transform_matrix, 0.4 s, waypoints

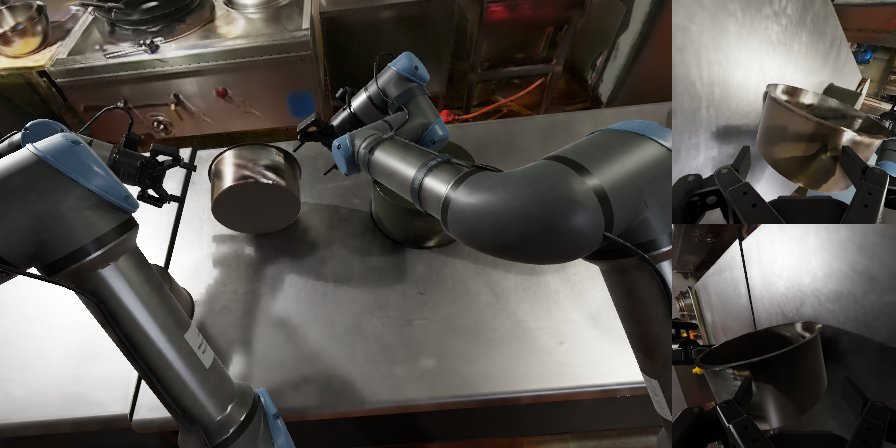R 696 176 155, -12 75 -65, -4 -65 -75, 88. L 638 449 142, 10 -82 -56, 34 -50 79, 88. Camera -18 -7 827, 61 12 -78, 7 -99 -10
right matrix: 0.991 -0.041 -0.124 0.696 0.067 -0.655 0.753 0.176 -0.112 -0.755 -0.647 0.155; gripper: 0.088
left matrix: 0.934 0.342 0.105 0.638 0.276 -0.502 -0.819 0.449 -0.228 0.794 -0.564 0.142; gripper: 0.088

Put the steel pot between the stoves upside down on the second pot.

right matrix: 0.927 0.350 0.133 0.665 0.110 -0.595 0.796 0.171 0.357 -0.724 -0.590 0.154
left matrix: 0.932 -0.015 0.362 0.608 0.287 -0.579 -0.763 0.445 0.221 0.815 -0.536 0.141
